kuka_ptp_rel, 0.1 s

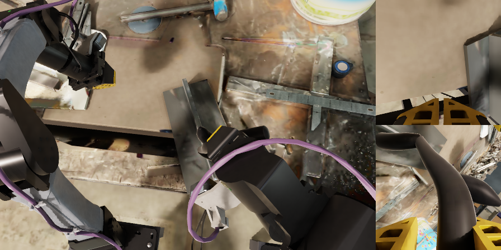R joints 58 57 57 -46 20 -100, 197 -15 245, 64 37 -68, 26 72 64, 36. L joints 21 111 89 -69 28 11, 363 280 118, 15 -44 -89, 15 -88 46, 0. Camera 63 11 688, 34 10 -94, 13 -99 -6

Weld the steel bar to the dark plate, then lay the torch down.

R: PTP_REL {A1 -3.07, A2 1.12, A3 0.64, A4 0.71, A5 -1.96, A6 2.16}
R: GRIP(0.0)
L: PTP_REL {A1 -0.04, A2 0.07, A3 0.05, A4 0.01, A5 -0.11, A6 -0.08}
